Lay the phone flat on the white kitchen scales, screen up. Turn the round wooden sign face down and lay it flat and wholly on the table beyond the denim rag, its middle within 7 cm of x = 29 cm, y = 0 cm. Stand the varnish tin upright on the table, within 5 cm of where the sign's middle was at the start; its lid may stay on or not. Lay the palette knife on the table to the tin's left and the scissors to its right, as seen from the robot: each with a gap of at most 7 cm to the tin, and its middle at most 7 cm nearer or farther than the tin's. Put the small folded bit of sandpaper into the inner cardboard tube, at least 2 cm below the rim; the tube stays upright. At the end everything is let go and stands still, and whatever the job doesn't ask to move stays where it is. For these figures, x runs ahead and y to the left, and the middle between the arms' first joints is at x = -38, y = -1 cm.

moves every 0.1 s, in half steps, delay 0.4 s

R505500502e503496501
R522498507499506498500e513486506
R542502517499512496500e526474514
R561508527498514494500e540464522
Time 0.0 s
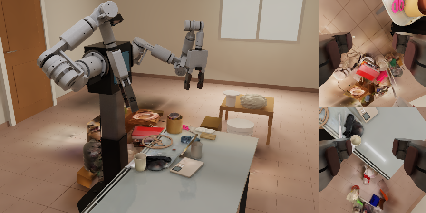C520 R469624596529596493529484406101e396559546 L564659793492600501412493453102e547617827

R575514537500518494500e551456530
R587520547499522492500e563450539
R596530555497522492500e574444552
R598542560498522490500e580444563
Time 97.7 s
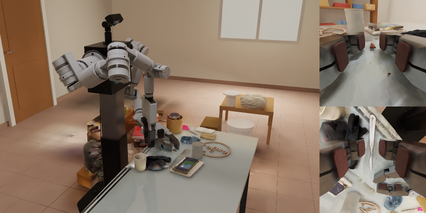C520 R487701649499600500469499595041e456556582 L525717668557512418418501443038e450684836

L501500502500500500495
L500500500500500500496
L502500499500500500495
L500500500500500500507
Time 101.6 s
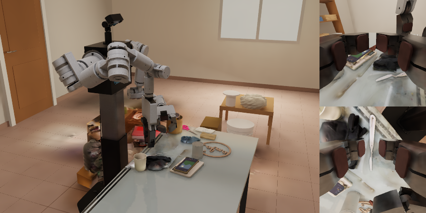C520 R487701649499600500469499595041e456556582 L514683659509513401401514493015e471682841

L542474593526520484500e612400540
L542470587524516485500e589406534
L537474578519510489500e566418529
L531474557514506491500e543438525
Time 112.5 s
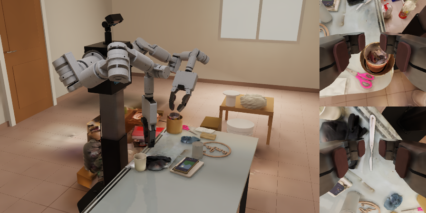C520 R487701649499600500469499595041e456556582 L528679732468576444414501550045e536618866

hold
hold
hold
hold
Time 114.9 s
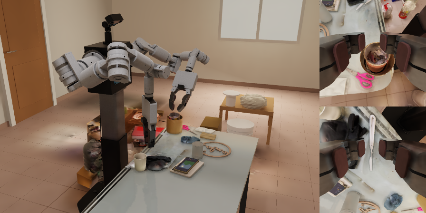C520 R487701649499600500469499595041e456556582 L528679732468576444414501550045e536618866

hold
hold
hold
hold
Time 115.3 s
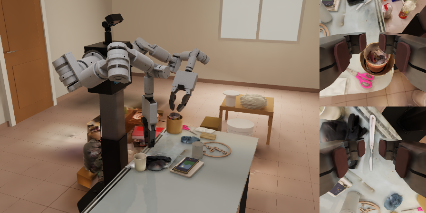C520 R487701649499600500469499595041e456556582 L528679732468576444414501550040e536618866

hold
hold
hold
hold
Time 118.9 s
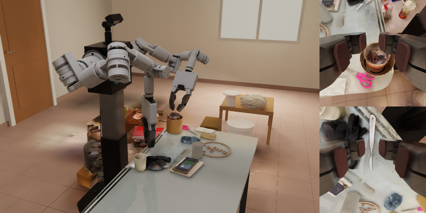C520 R487701649499600500469499595041e456556582 L528679732468576444414501550040e536618866

hold
hold
hold
hold
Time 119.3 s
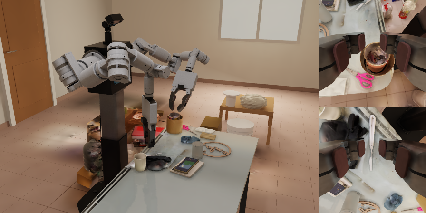C520 R487701649499600500469499595041e456556582 L528679732468576444414501550043e536618866

hold
hold
hold
hold
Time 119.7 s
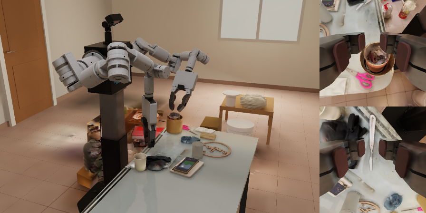C520 R487701649499600500469499595041e456556582 L528679732468576444414501550045e536618866

hold
hold
hold
hold
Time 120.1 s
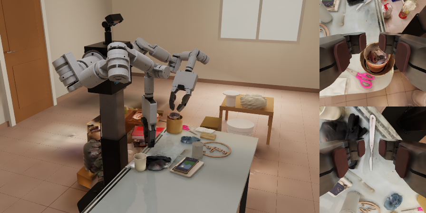C520 R487701649499600500469499595041e456556582 L528679732468576444414501550040e536618866

hold
hold
hold
hold
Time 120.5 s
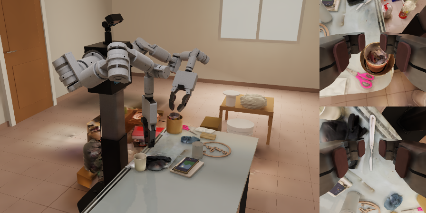C520 R487701649499600500469499595041e456556582 L528679732468576444414501550043e536618866

hold
hold
hold
hold
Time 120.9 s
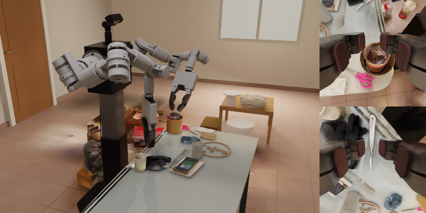C520 R487701649499600500469499595041e456556582 L528679732468576444414501550045e536618866

hold
hold
hold
hold
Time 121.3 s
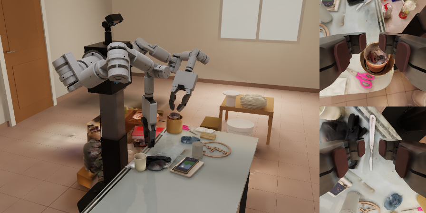C520 R487701649499600500469499595041e456556582 L528679732468576444414501550040e536618866

hold
hold
hold
hold
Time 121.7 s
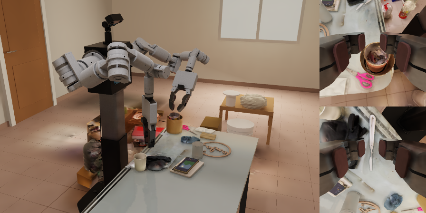C520 R487701649499600500469499595041e456556582 L528679732468576444414501550043e536618866

hold
hold
hold
hold
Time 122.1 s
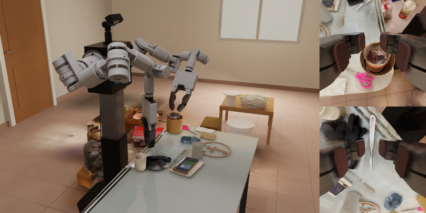C520 R487701649499600500469499595041e456556582 L528679732468576444414501550045e536618866

hold
hold
hold
hold
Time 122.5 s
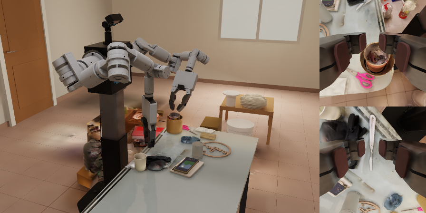C520 R487701649499600500469499595041e456556582 L528679732468576444414501550040e536618866

hold
hold
hold
hold
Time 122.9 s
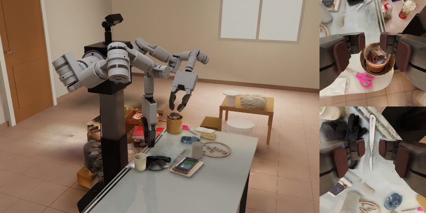C520 R487701649499600500469499595041e456556582 L528679732468576444414501550043e536618866

hold
hold
L513498500505502496478
L523498500508506493479
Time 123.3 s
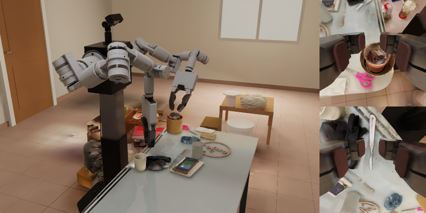C520 R487701649499600500469499595041e456556582 L528679732468576444414501550045e536618866

L527496499509508490500
L525496498507506491500
L525494498505506492500
L527496499507506491500
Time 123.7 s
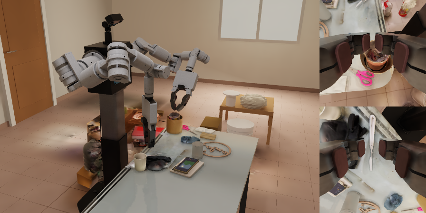C520 R487701649499600500469499595041e456556582 L529679733468578446414500551022e537617865

L529494498509506490500
L527494499509508490500
L525496498507508491500e515498459
L525496498507506491500e512504457
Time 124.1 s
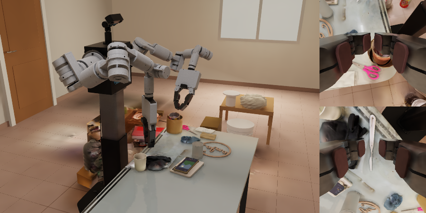C520 R487701649499600500469499595041e456556582 L535678732471583452417503556021e542613857

L526496495507506491500
L527498499507508491500
L527496499509508490500
L523498498508506493500e508504457
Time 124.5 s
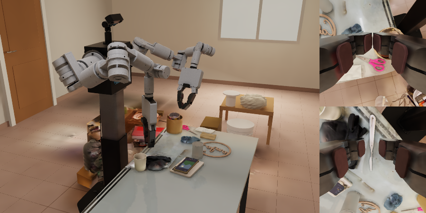C520 R487701649499600500469499595041e456556582 L541678733475588460420505560018e546609849

L523500498507508491500e505512456
L525504498509508490500
L525504498509508490500
L527504499509508488500
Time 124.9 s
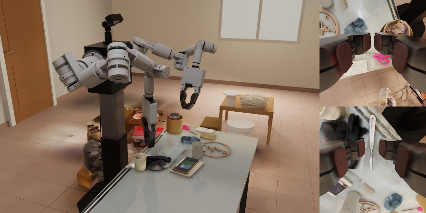C520 R487701649499600500469499595041e456556582 L547678733479592467424506565021e548606840

L516502498505506492500e500514466
L515506499506506494500e499520462
L519514495507508491500
L521514499511508490500
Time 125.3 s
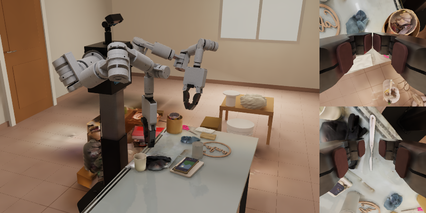C520 R487701649499600500469499595041e456556582 L552679733484595474429507570018e550606832

L522512501511508490500
L513506500506506494500e497518469
L510510498504504494500e495528468
L513520495507506491500
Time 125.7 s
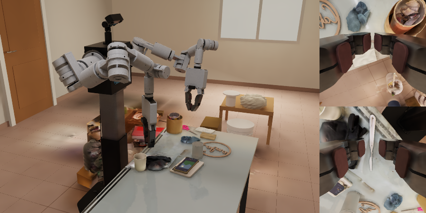C520 R487701649499600500469499595041e456556582 L557681733490598481433507574020e550607825

L513524500509508490500
L515522499509508490500
L510516498508506493500e494520470
L506518500506506494500e492530471
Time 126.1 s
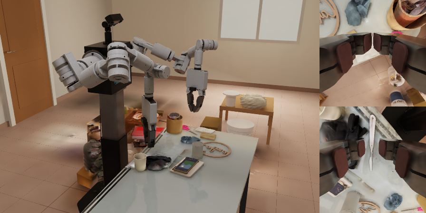C520 R487701649499600500469499595041e456556582 L560683733496599487437507577020e550608818

L505524496504506494500
L504528499506506494500
L506528498508506493500
L506526500508506493500e490526472
